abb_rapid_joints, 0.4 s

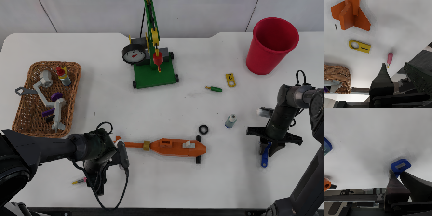R joints -13 121 -58 -2 56 2, 222 -359 16, -45 10 -88, -23 -97 1, 22. L joints -46 104 -38 13 47 17, 149 199 59, -10 33 -94, -96 -29 0, 50. Camera -8 -24 853, 43 1 -90, -1 -100 -2
T_ROB_R: MoveAbsJ [-13.1,121.4,-58.2,-2.2,56.5,2.0], vmax, fine, tool0;
T_ROB_R: g_MoveTo 21.5;
T_ROB_L: MoveAbsJ [-46.1,104.3,-37.9,13.4,46.6,16.7], vmax, fine, tool0;
T_ROB_L: g_MoveTo 49.7;

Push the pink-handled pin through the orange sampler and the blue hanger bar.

T_ROB_R: MoveAbsJ [-12.9,119.9,-58.2,-1.9,57.9,1.9], vmax, fine, tool0;
T_ROB_R: g_MoveTo 0.0;
T_ROB_L: MoveAbsJ [-45.4,111.4,-34.9,17.1,36.5,12.3], vmax, fine, tool0;
T_ROB_L: g_MoveTo 35.6;
